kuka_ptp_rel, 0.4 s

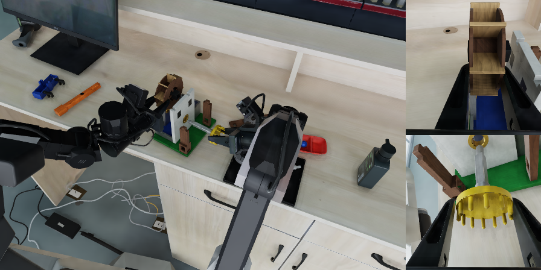R joints -13 124 -87 51 69 -62, 379 -274 65, 23 92 -33, 85 -35 -39, 54. L joints -58 134 -96 -31 37 -2, 404 -117 136, 94 -35 -4, -35 -94 -3, 29. Camera -140 -330 704, 62 11 -78, 20 -98 2

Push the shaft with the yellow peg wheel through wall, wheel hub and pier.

R: PTP_REL {A1 -0.01, A2 0.17, A3 0.13, A4 -0.35, A5 0.01, A6 0.05}
R: GRIP(42.0)
L: GRIP(16.8)
